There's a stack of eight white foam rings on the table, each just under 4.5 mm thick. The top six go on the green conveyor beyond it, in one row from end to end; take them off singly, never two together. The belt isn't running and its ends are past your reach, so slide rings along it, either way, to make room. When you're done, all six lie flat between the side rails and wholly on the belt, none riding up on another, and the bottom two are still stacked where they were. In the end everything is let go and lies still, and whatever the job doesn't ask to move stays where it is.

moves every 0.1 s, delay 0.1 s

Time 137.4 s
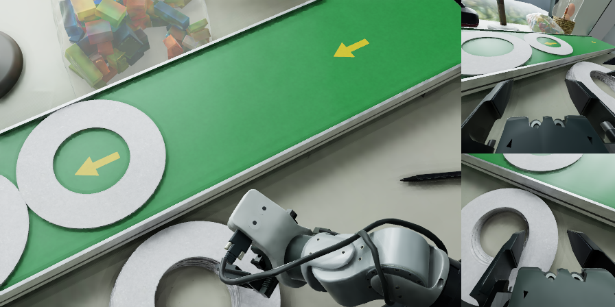C560 R502664310438567541555500584065e570632277 L441659289507528596598480498083e466641207

R499502498
R499502498
hold
hold
hold
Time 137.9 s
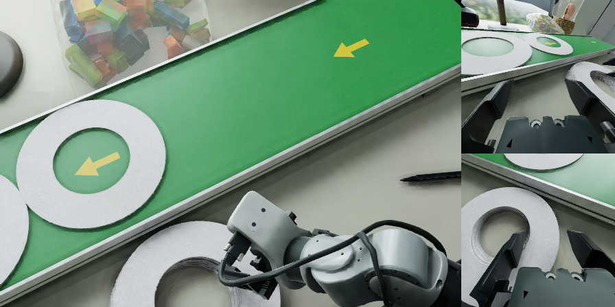C560 R502665310437567540554501584065e570632276 L441659289507528596598480498083e466641207

hold
R500500500501501500476
R500500500501500500476
R500500500500500500486
R500499501500500500493
R501495500500500500493
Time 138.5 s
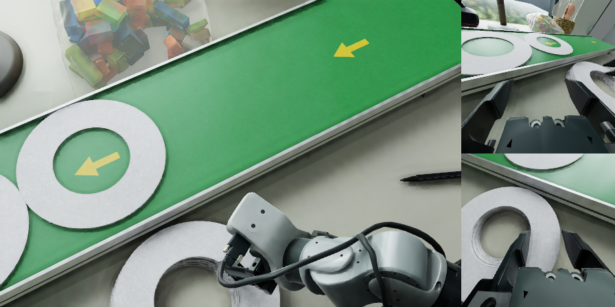C560 R501665309437567540555501584049e570632276 L441659289507528596598480498083e466641207

R502491500501500500493
R501480498
R501472497
R502466500499501501490
R503465503
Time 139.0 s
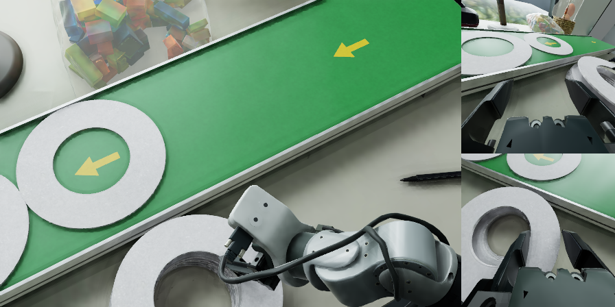C560 R502656310438566542555500583048e569631279 L441659289507528596598480498083e466641207

R505472514498505501504
R507480524498508501500
R511492535498512500490
R512498540499514500490
R511500537499513500504
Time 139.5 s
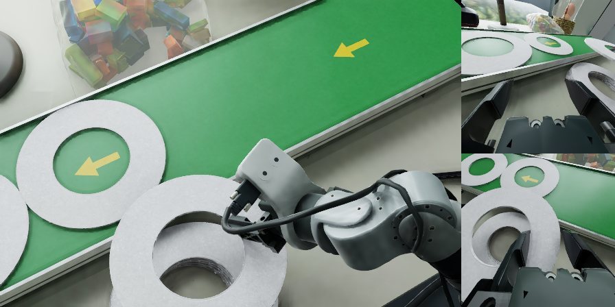C560 R505649320442566547564501576048e567628285 L441659289507528596598480498083e466641207

R512500539500514500500
R513500541500514500500
R514501542500515500500
R514501542501515501500
R514502542500515501500
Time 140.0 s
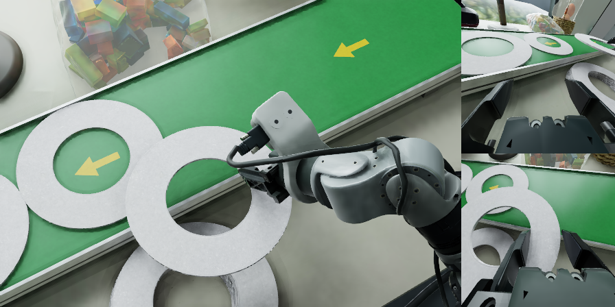C560 R510649336453567558579501562048e564626288 L441659289507528596598480498083e466641207

R513502540500514500500
R513502540500514500500
R513502541500515500500
R512502540500515500500
R513503540500514500500
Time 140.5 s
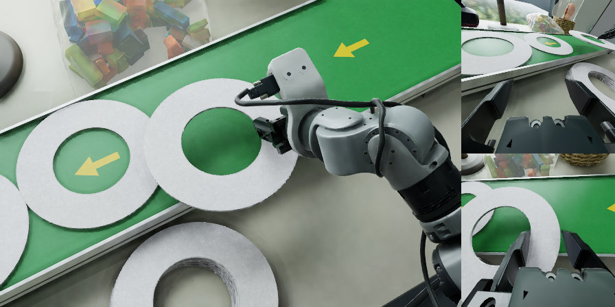C560 R516650353467567567590501543048e560623293 L441659289507528596598480498083e466641207

R514504540500514500500
R513504536500513500500
R510507531500511500500
R510509528501510500500
R507513519501507500500
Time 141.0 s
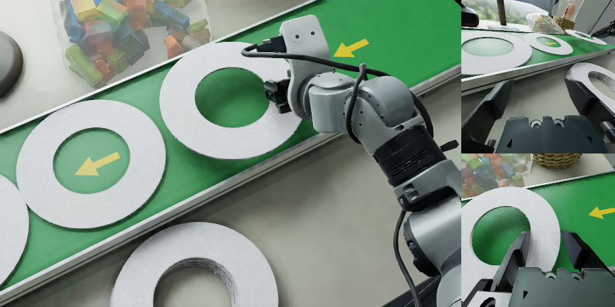C560 R520653366478567571596501528048e553620297 L441659289507528596598480498083e466641207

R504515511501504500500
R500513504
R499510502
R498505501
R497503501
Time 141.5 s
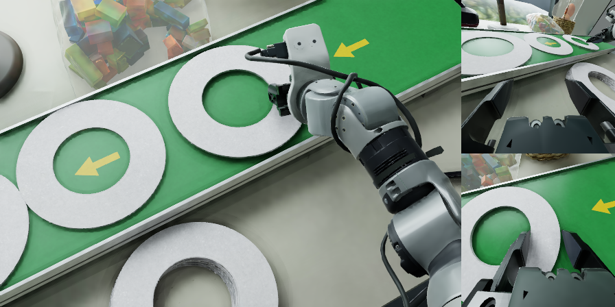C560 R522661369482567572597501523048e550620298 L441659289507528596598480498083e466641207

R497500502
R498499501501500500490
R498499500500500500518
R498499500500499500519
R496498500500499500513
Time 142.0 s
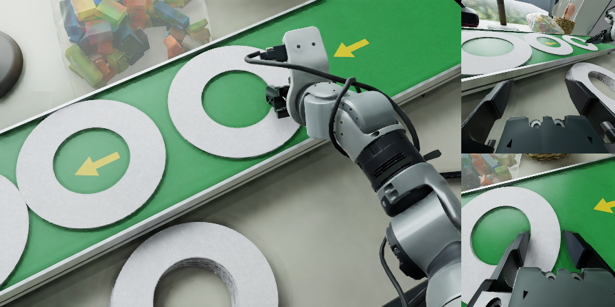C560 R522661369482567572597502523064e550621297 L441659289507528596598480498083e466641207

R494498499
R487498496500498499500
R478498493500496500500
R467498488500492500500
R461498485500491500500
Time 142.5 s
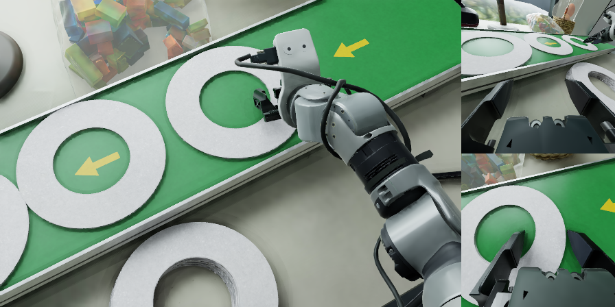C560 R518661368481567572597501524066e548621297 L441659289507528596598480498083e466641207

R470498488500492500500
R469497487501492500500
R465498485500491500500
R466498486500492500500
R466498485500493500500
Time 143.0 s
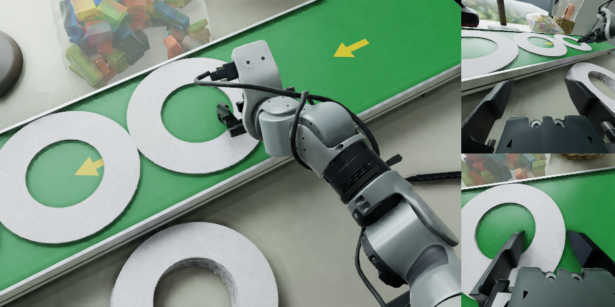C560 R504661363474567570594500535066e544623297 L441659289507528596598480498083e466641207

R464497484501493500500
R469497486500493500500
R469498485500494500500
R465498483500495500500
R471497486501497500500
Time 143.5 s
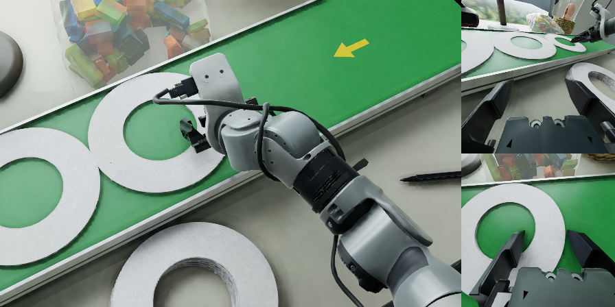C560 R489661356467567566590501544066e537623296 L441659289507528596598480498083e466641207

R474498487501498500500
R475498487
R472498486501497500500
R483498491
R486498493
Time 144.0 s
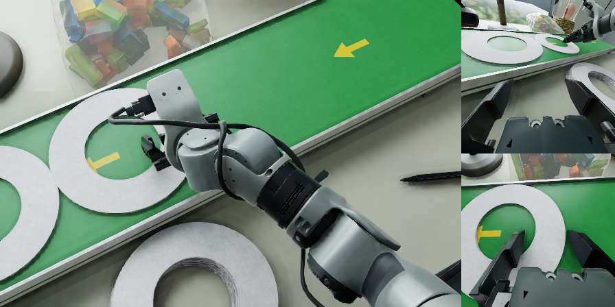C560 R479661351465567566589501546066e530623294 L441659289507528596598480498083e466641207

R485498492
R484498492
R486498493500498500500
R488498494
R489498494
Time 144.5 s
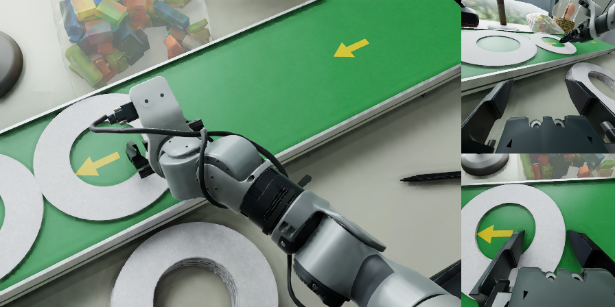C560 R474661348465567566589501546066e527623293 L441659289507528596598480498083e466641207

R489498494
R489498494
R488498494501497500500
R491498495
R493498497
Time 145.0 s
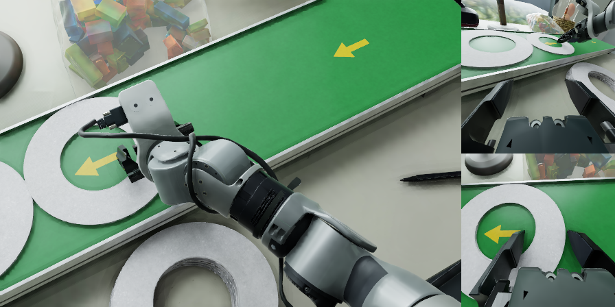C560 R472661347465567566589500546066e525622292 L441659289507528596598480498083e466641207

R494497497
R495498497
R495497497
R495497497
R495498497
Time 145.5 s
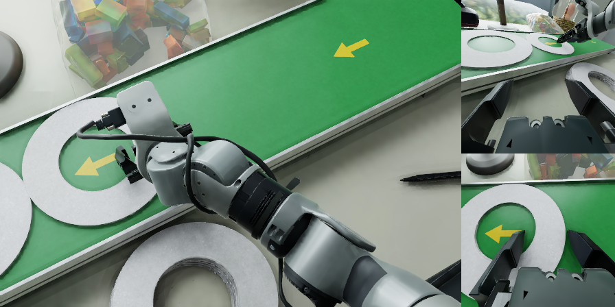C560 R471661347464567566588500548066e524622292 L441659289507528596598480498083e466641207

R496498498
R497498499
R499498501
R500498501
R500498501
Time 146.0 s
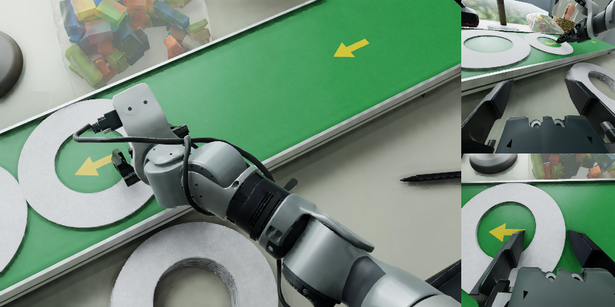C560 R470661346463567565587500549066e524622292 L441659289507528596598480498083e466641207

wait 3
R501497502
R502494502
R504489502
R506484503
R511482496499498500500
R515481489499496500500
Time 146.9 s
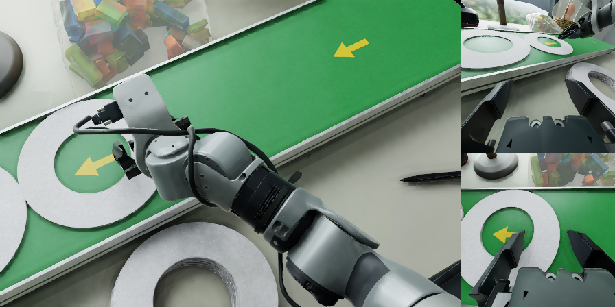C560 R472656347463566565587500549066e526622293 L441659289507528596598480498083e466641207

R518483477499492501500
R520487469499489501500
R516490472499490501500
R517492472500489501500
R521498470500489500500
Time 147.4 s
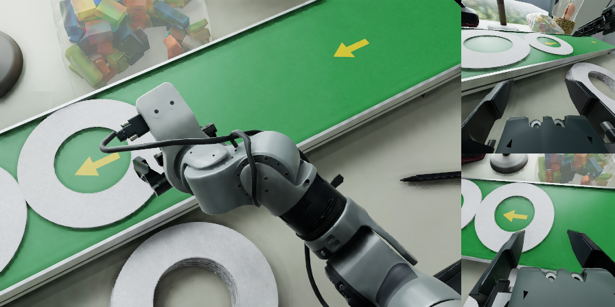C560 R479651337455566560580500560066e537628292 L441659289507528596598480498083e466641207

R525500468500489500500
R524501468499488501500
R526504469499488501500
R527506469499488501500
R516503478499492501500
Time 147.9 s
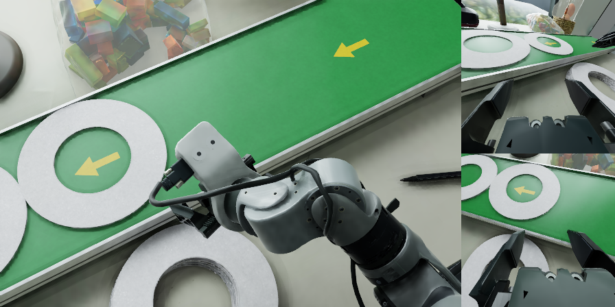C560 R492653322445567550568499574066e551633287 L441659289507528596598480498083e466641207

R514506481499493501500e529498493
R516511481499493501500e532496491
R518514479499493501500
R510509485499495502500
R509508491500497501500
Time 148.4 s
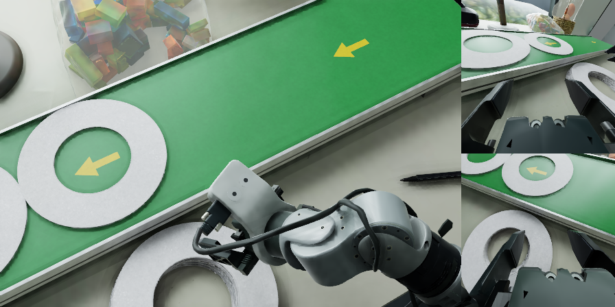C560 R497656314440567544559500581066e562633282 L441659289507528596598480498083e466641207

R509511493499498500500
R509512495500498499500
R507510496
R507509497
R507508497499500500500
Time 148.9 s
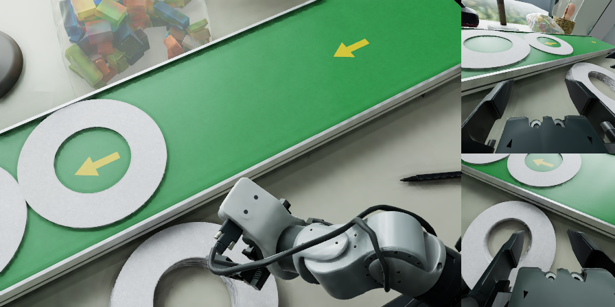C560 R499659311437566541555500583066e567632279 L441659289507528596598480498083e466641207

R507509498
R507510498
R507510498499500499500
R506507500
R506506501
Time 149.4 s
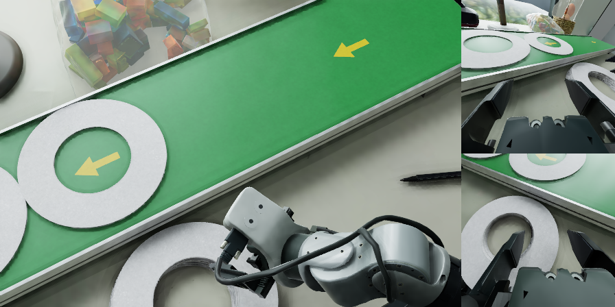C560 R500661309436565540554501584066e569632277 L441659289507528596598480498083e466641207

R505505501
R505505501
R506505501499502498500
R506505501
R505504501
R504503502
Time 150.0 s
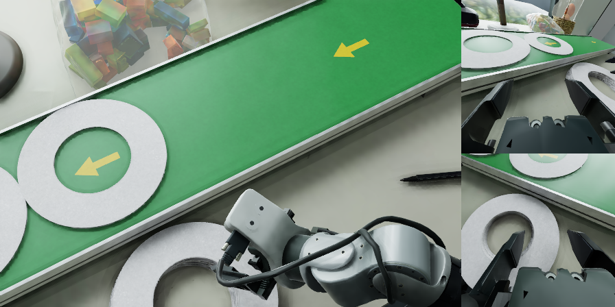C560 R501662309436566540553501585066e570632277 L441659289507528596598480498083e466641207

R502501502
hold
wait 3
R500501500
R500502500
R499504500
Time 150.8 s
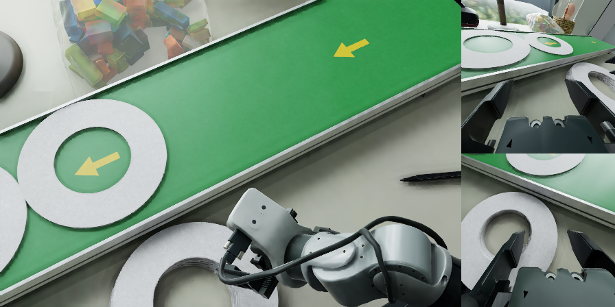C560 R502662310437567540555500584066e570632277 L441659289507528596598480498083e466641207

R499507500
R498508499
R498509499
R498507499
R498505498
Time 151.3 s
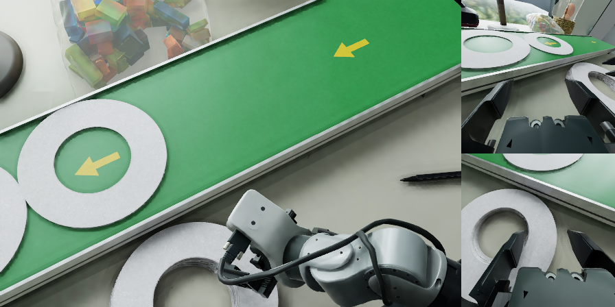C560 R502665311438567541555500584066e570632277 L441659289507528596598480498083e466641207

R497502498
R498502497
R498501497
R498500498
R499500498
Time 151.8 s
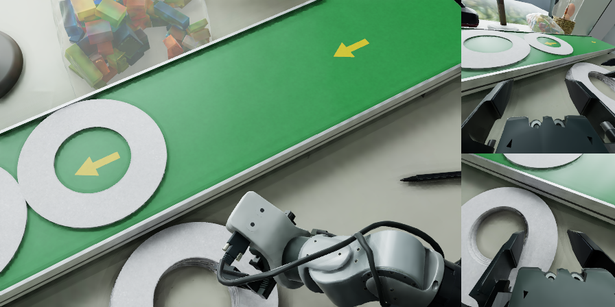C560 R501666310438567541555500584066e570632276 L441659289507528596598480498083e466641207

hold
hold
hold
R499500500500500500475
R499500500500500500475
R500500500500500500486
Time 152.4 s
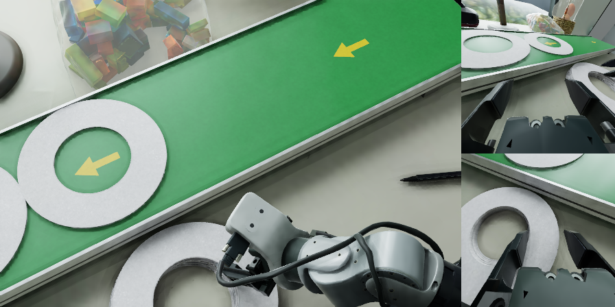C560 R501666310437567540555501584052e570632276 L441659289507528596598480498083e466641207

R500500501501500500493
R500496500501500500493
R501492499500500500493
R502481497
R502471498
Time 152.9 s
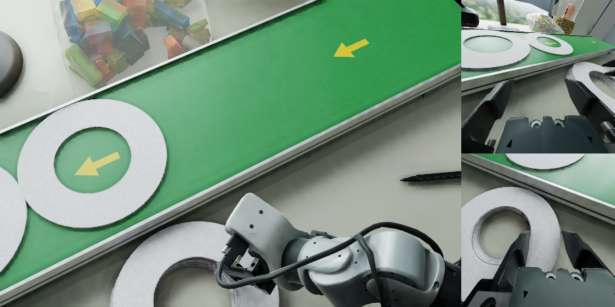C560 R501664309437567540554500584048e570632277 L441659289507528596598480498083e466641207

R503465500500501500490
R504463502499502500490
R506470513499505501504
R507478521498507501500
R511490533498511500500
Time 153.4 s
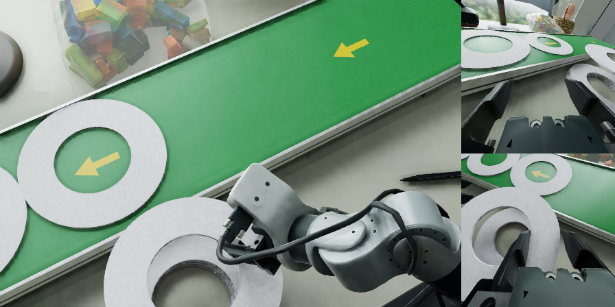C560 R502649313438565544558500581048e567630283 L441659289507528596598480498083e466641207

R513496539498513500500
R512500537499513500500e501491508
R513501539500514500500e500492508
R513501541500515500500
R513502540500515500500
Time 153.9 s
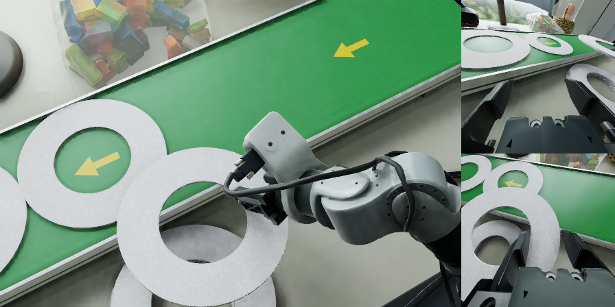C560 R507649327447566553571501570048e566627286 L441659289507528596598480498083e466641207

R514502541500515500500
R515503542500515500500
R514502541500515500500
R515502541500515500500
R515502542500515501500
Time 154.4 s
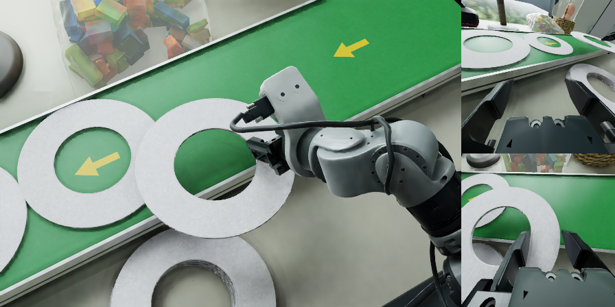C560 R513650346461567564586501552048e562624291 L441659289507528596598480498083e466641207

R515502541500515501500
R515503541500515500500
R515503541500515500500
R514504537500513500500
R513507532500512500500
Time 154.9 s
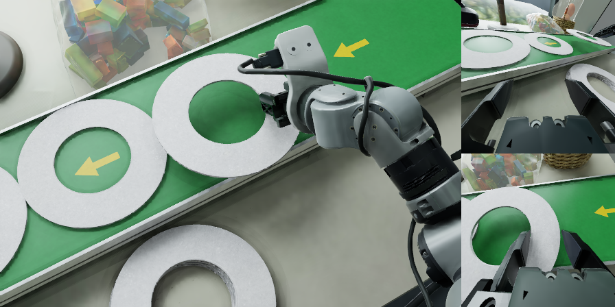C560 R518651361473566570594501534048e557621295 L441659289507528596598480498083e466641207

R512510529500511500500
R509513520500508500500
R507515512501505499500
R502514505
R500511503
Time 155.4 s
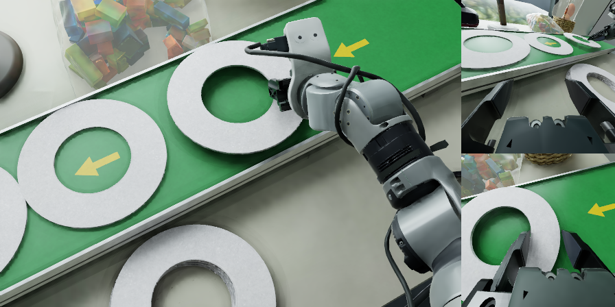C560 R522658369483567572597501522048e551619298 L441659289507528596598480498083e466641207

R500507501
R500503502
hold
hold
R500500500499499500519
